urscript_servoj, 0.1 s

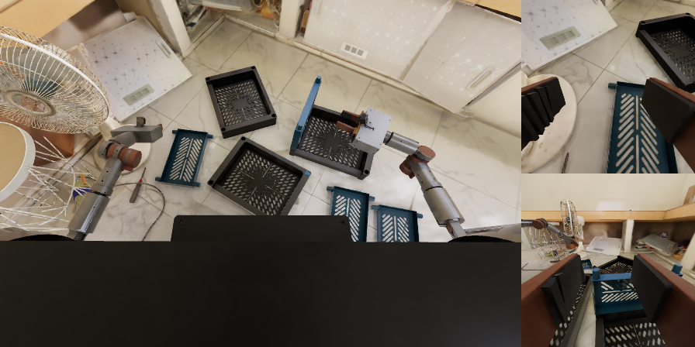R joints -97 68 99 -75 123 65 -109, 608 -286 324, 47 88 -1, 88 -47 0, 43. L joints -81 -90 91 -100 14 44 -20, 661 465 199, 74 1 -67, 1 -100 -1, 72. Torso joints 28. Base. Head 0 68. Camera 154 -1 941, 37 1 -93, 0 -100 0
servoj([-1.7005, 1.1933, 1.7313, -1.3152, 2.1462, 1.1427, -1.9036]) # right
rq_move(101) # right
servoj([-1.4054, -1.5709, 1.5921, -1.7527, 0.2433, 0.7745, -0.3487]) # left
rq_move(1) # left
set_torso([0.028])
set_base([0.000, 0.000, 0.0000])
set_head([-0.0001, 1.1876])

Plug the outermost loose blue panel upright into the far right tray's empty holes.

rq_move(100) # right
set_base([0.001, -0.004, -0.0146])
set_head([0.0000, 1.1858])
